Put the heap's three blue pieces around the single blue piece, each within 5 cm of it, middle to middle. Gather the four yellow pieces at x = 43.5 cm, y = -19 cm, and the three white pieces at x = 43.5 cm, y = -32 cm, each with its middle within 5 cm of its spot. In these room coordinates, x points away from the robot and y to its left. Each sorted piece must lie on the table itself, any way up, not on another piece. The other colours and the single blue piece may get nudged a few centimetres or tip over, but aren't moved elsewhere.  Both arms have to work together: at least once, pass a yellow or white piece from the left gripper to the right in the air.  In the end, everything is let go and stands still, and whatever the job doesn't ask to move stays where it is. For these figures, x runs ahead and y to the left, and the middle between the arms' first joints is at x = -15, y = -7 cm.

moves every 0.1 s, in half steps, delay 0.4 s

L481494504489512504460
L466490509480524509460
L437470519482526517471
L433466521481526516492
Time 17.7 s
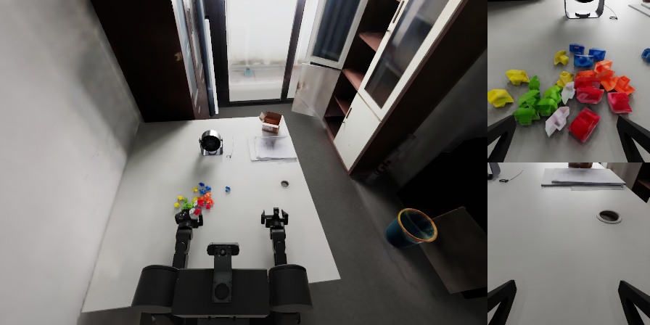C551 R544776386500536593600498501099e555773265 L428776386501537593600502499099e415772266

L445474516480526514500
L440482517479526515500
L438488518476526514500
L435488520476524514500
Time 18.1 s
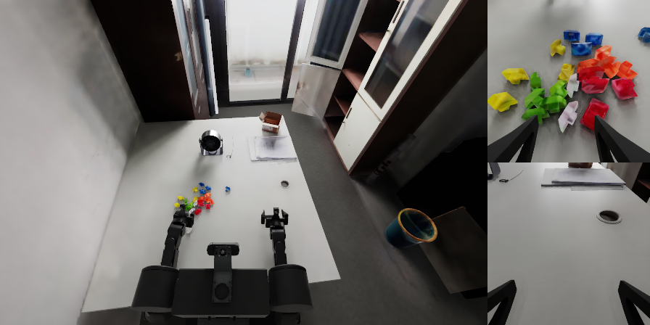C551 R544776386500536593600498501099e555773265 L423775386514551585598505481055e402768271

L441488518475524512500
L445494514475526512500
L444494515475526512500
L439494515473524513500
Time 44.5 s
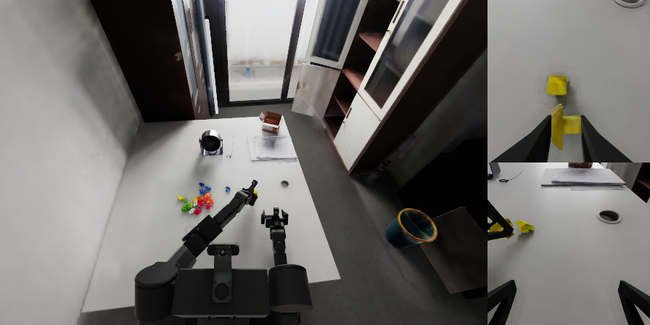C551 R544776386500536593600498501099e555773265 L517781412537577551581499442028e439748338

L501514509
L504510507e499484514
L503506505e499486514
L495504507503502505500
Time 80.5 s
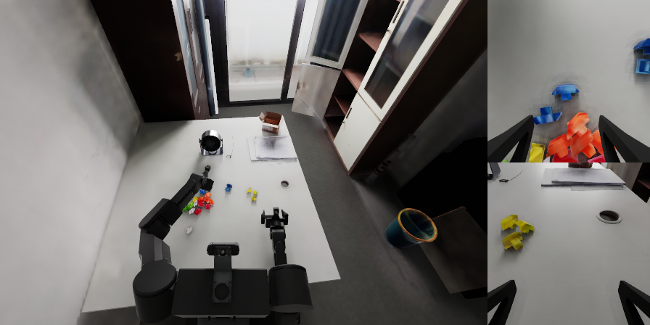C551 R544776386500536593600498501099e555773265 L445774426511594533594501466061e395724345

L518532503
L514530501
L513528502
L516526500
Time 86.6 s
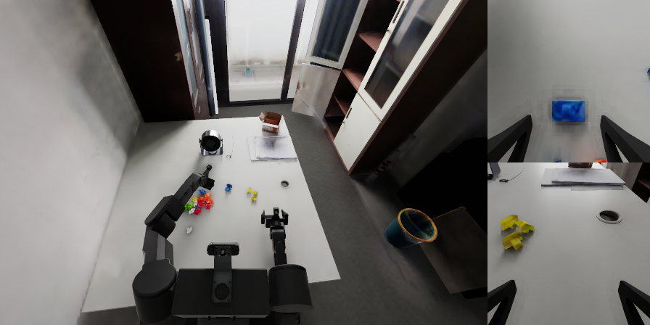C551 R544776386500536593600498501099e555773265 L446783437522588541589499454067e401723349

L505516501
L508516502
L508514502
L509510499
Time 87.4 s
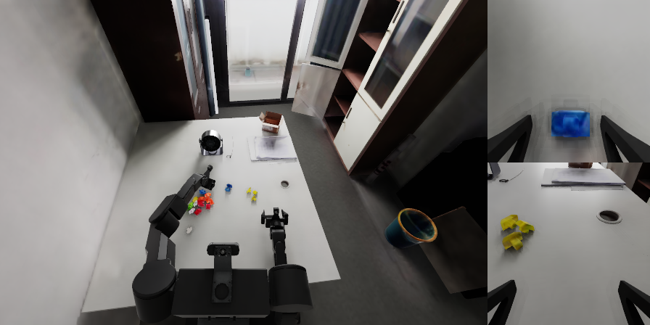C551 R544776386500536593600498501099e555773265 L447787439522589541589499455067e405723350

L508506498
L506502499
hold
hold
hold
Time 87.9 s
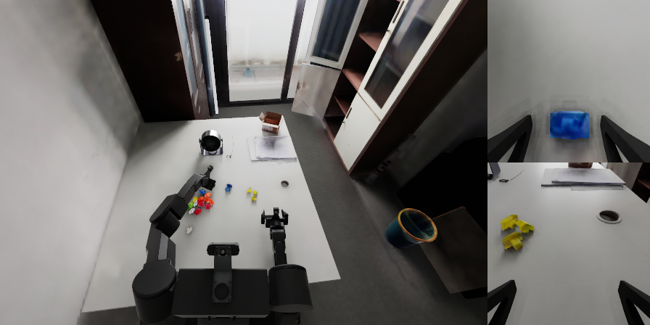C551 R544776386500536593600498501099e555773265 L447787439521589541589500454067e406723351

L500502500500500500462
L500500500500500500462
L500502500500500500476
L500500500500500500494
L500500500500500500494
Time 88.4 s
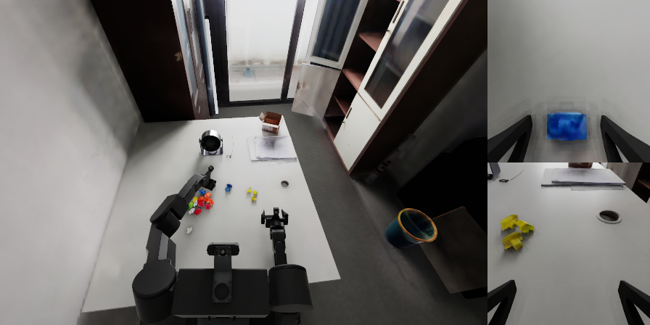C551 R544776386500536593600498501099e555773265 L448788439521589541589500454060e406723351

L500500500500500500494
L499484505500500500504
L500468512
L495434499
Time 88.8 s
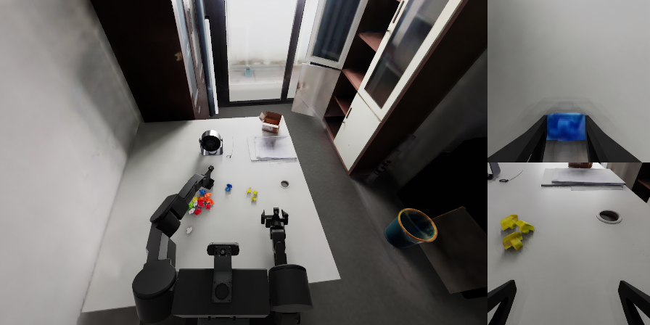C551 R544776386500536593600498501099e555773265 L448788439521589541589500454036e406722351

L490410483
L495432484506504494500
L491470493504502495500
L497498495
L500500496
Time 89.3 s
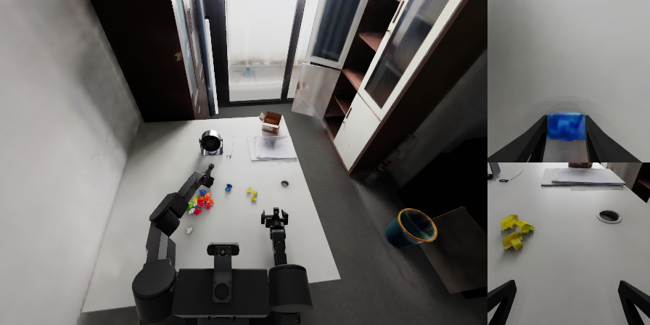C551 R544776386500536593600498501099e555773265 L448781438519590539589502454036e405721351

L501500495
L500500496
hold
L498502497
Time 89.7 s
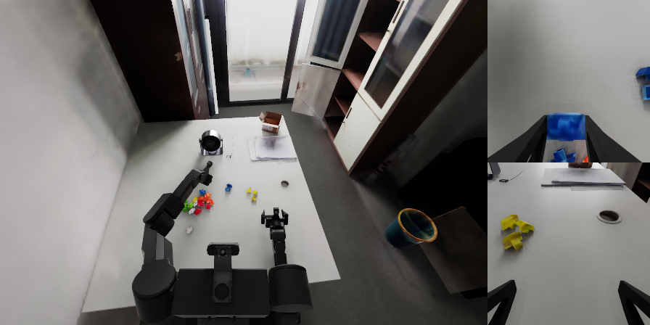C551 R544776386500536593600498501099e555773265 L447775437520589541588502452036e400720349

L496504498
L496504498
L495502499
L496500500
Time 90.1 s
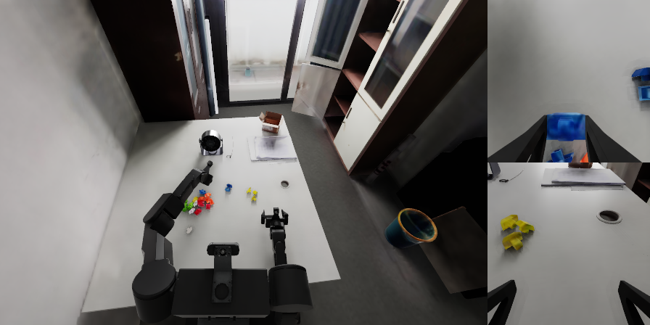C551 R544776386500536593600498501099e555773265 L447774437521589541588501452036e400720349

hold
hold
hold
L527500487500486500506
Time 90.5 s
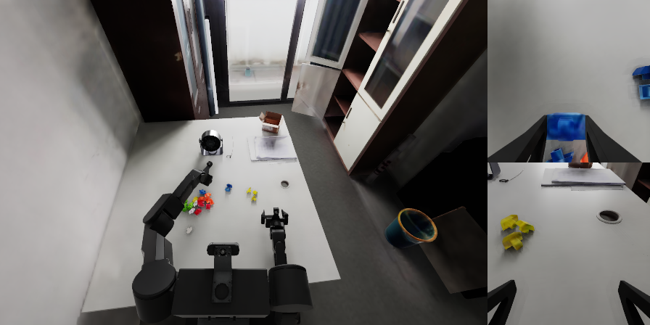C551 R544776386500536593600498501099e555773265 L447775437521589540588501453036e400720349

L552500474500472500500
L588500460502478499500
L607498461503480498500
L595490472503486498500
L586492473503486498500
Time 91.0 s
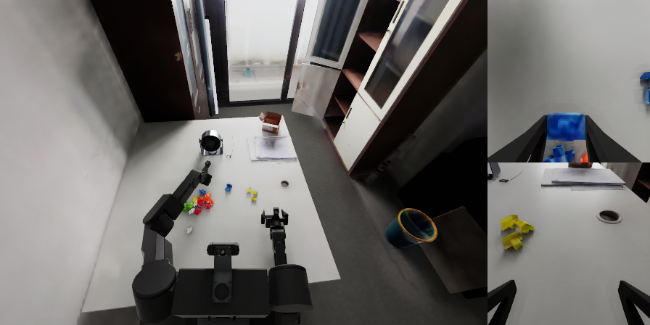C551 R544776386500536593600498501099e555773265 L445775436516589542593501463036e400722349

L573496471503474501500
L574504468500482500500
L589506466500486500500
L577504469501478502500
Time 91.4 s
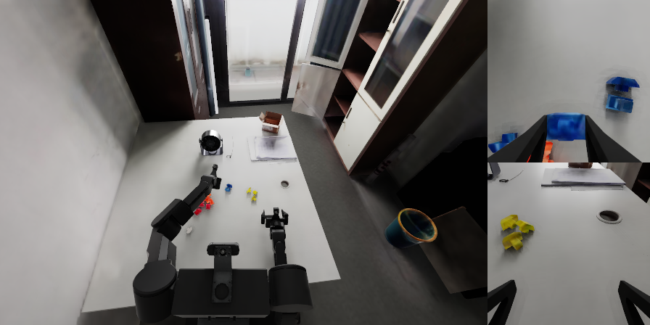C551 R544776386500536593600498501099e555773265 L459775430508589545598500482036e408729348

L572508472500484500500
L556526481500488500500
L531538493499486503500
L516544495499486505500
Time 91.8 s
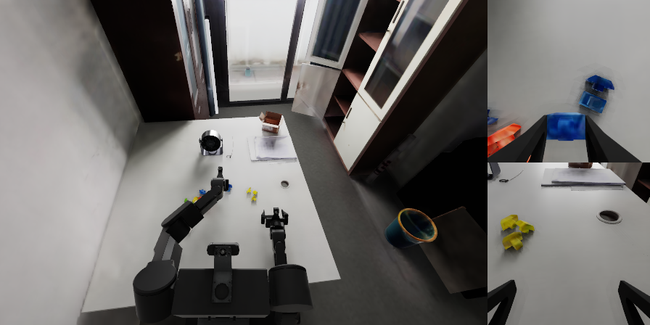C551 R544776386500536593600498501099e555773265 L469775425499589546600500502036e418732349

L514536496499488503500
L515524498498492501500
L511520498
L505518501
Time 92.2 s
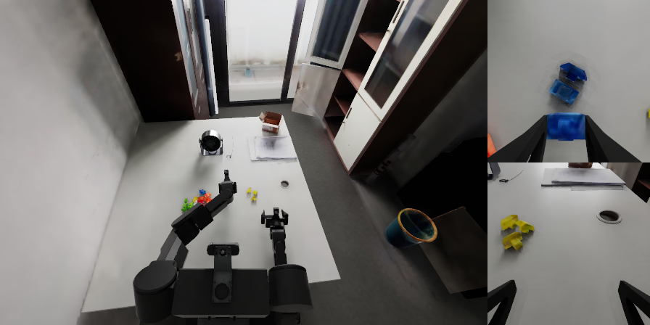C551 R544776386500536593600498501099e555773265 L478779422495589545599499512036e428735349

L505520501
L506522499
L511520498
L512518497
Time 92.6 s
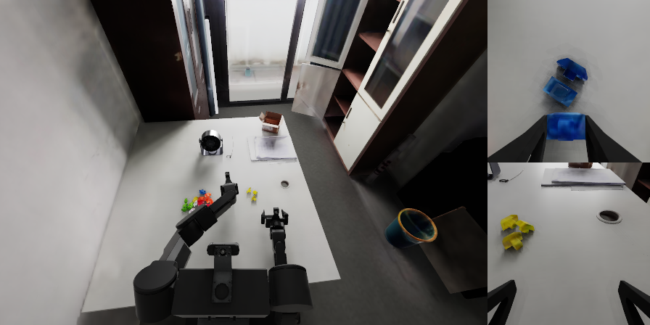C551 R544776386500536593600498501099e555773265 L479783422493589545599500517036e432736348

L510512497
L510508494
L511506496
L511504496
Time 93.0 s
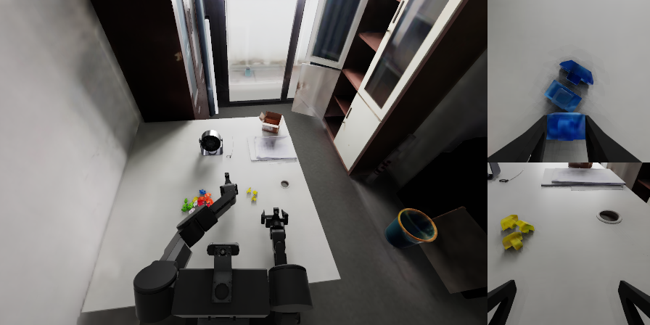C551 R544776386500536593600498501099e555773265 L478785423492589545598500517036e433737348

L511504496
L511504496
L510504497
L503502498
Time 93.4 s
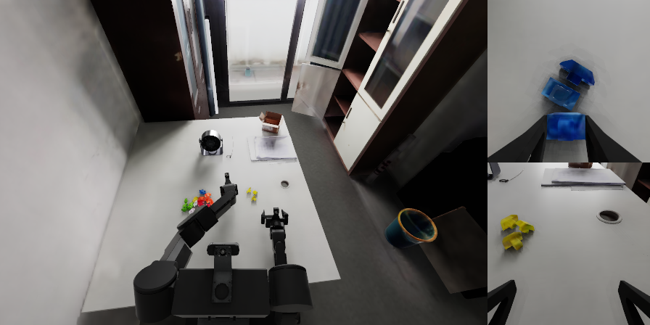C551 R544776386500536593600498501099e555773265 L478786423492589545598500518036e434737348

hold
hold
hold
L500500500501500502514
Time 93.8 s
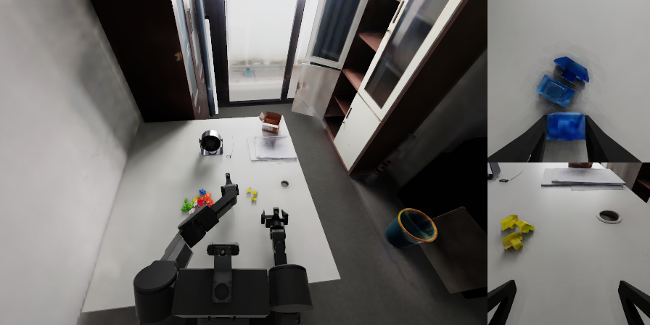C551 R544776386500536593600498501099e555773265 L480786423492589545598500517036e435737348

L498500501501500502514
L500500500500500500509
hold
hold
hold
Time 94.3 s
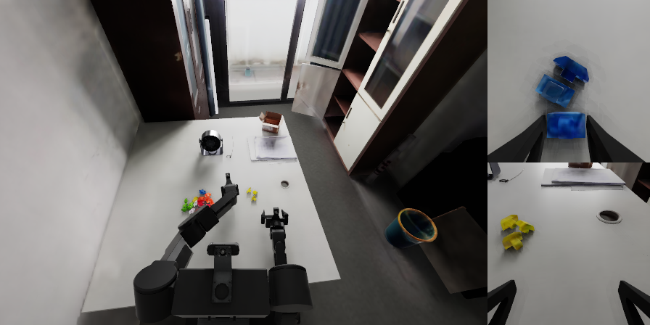C551 R544776386500536593600498501099e555773265 L480786423492589545598500517044e435737348

L504486502
L505472504
L509436492
L510400482507502500500
L496408500512524500509
L462444518511538503509
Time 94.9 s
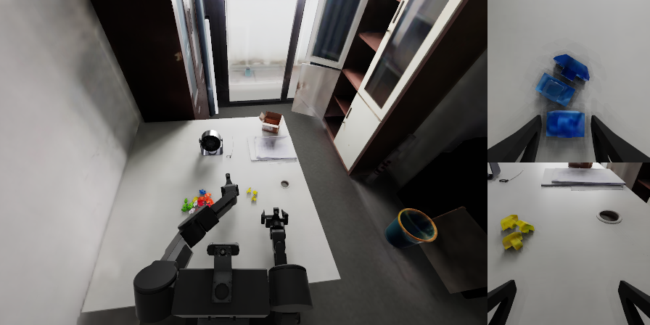C551 R544776386500536593600498501099e555773265 L480787422492590543598500518048e434737348

L434478513506536506505
L435484508504536507500
L451480503503538505500
L456478505505540504500
